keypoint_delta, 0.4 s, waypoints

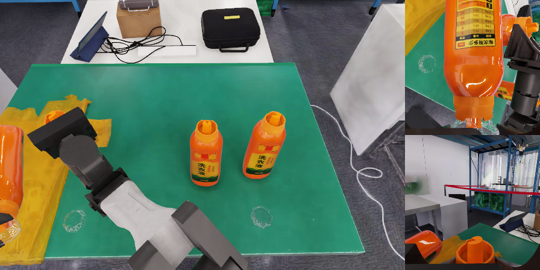R -330 452 346, -68 -13 72, 73 -1 68, 49. L -350 447 105, 38 66 65, 48 -74 47, 63. Camera 715, 1 81 58, 100 -1 0

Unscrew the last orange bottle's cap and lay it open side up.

R501518495534506533474508476 L503503494484530481525472516
